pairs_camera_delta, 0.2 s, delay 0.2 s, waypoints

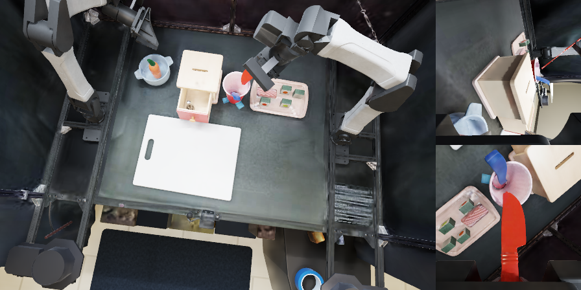R 177 -276 780, -19 -7 98, -67 -72 -18, 22. L -226 -356 924, 86 38 33, 32 10 -94, 45. Camera 954, 1 -23 -97

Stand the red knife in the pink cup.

R: position x=-12 y=-3 z=+3 rotation rx=+5.0 ry=-2.7 rz=+0.6 grip=-22 | L: position x=+38 y=+14 z=+10 rotation rx=-12.2 ry=+3.8 rz=-4.2 grip=+1
